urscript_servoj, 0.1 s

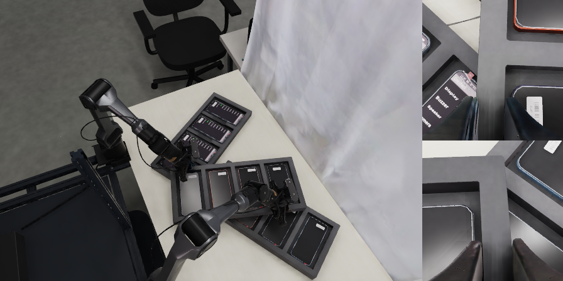R joints 18 116 -87 -35 39 57, 508 -232 104, 58 -19 -79, -30 -95 1, 18. L joints -53 93 -52 27 36 -56, 251 58 113, 43 -13 -89, -30 -95 -1, 19. Camera 79 -502 1200, 23 50 -84, 91 -41 0
servoj([0.3177, 2.0275, -1.5165, -0.6090, 0.6790, 0.9895]) # right
rq_move(208) # right
servoj([-0.9325, 1.6260, -0.9073, 0.4657, 0.6292, -0.9781]) # left
rq_move(208) # left

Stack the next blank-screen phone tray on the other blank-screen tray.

servoj([0.2582, 1.9705, -1.4869, -0.6779, 0.7307, 1.1005]) # right
rq_move(255) # right
servoj([-0.8236, 1.6783, -1.0137, 0.3275, 0.5778, -0.6239]) # left
rq_move(255) # left
